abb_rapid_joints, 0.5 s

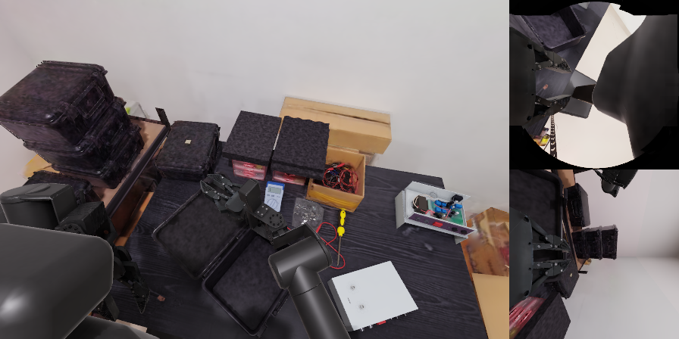R joints 0 -43 14 -128 -39 20 28, 434 -30 284, 45 89 -12, 89 -45 0, 24. L joints -52 61 -70 -156 11 23 -80, 84 57 224, -52 -32 -79, -45 89 -7, 59. Camera 89 -242 861, 58 13 -81, 21 -98 0
T_ROB_R: MoveAbsJ [0.2,-43.4,14.1,-127.9,-38.9,19.6,28.0], vmax, fine, tool0;
T_ROB_R: g_MoveTo 24.0;
T_ROB_L: MoveAbsJ [-52.1,61.4,-70.3,-155.7,10.7,23.2,-80.3], vmax, fine, tool0;
T_ROB_L: g_MoveTo 59.3;

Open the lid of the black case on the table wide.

T_ROB_R: MoveAbsJ [0.3,-43.5,14.4,-127.7,-38.8,20.0,28.0], vmax, fine, tool0;
T_ROB_R: g_MoveTo 16.1;
T_ROB_L: g_MoveTo 58.3;
